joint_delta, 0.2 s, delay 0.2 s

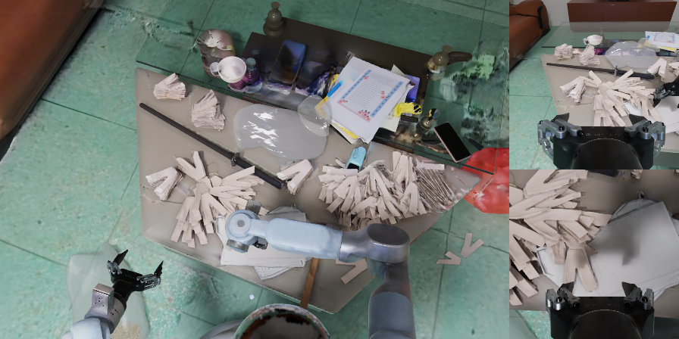R joints -2 79 -60 88 140 6 82, 396 61 75, 13 -3 -99, -29 -96 -1, 84. L joints 111 -77 -72 -135 -17 33 39, 300 342 253, 79 -19 -59, -25 -97 -3, 103. Camera 44 35 1409, 42 1 -91, 3 -100 0

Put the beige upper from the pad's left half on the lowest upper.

R535535445472530510468501
